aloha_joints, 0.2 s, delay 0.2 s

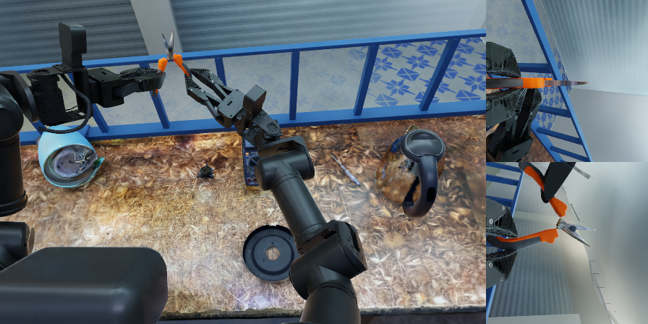R joints -50 -13 38 -58 -43 -19 33, 689 26 330, 53 77 35, 81 -59 8, 17. L joints -59 24 -11 -104 62 82 7, 635 81 373, 73 -58 -37, -60 -80 8, 14. Camera 3 -193 852, 61 10 -78, 6 -99 -8
[-1.036, 0.420, -0.186, -1.819, 1.087, 1.425, 0.118, 0.14, -0.878, -0.228, 0.660, -1.006, -0.743, -0.325, 0.582, 0.18]

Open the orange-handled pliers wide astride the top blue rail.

[-1.108, 0.463, -0.243, -1.754, 1.206, 1.419, 0.181, 0.00, -0.901, -0.253, 0.725, -0.998, -0.796, -0.356, 0.563, 0.60]
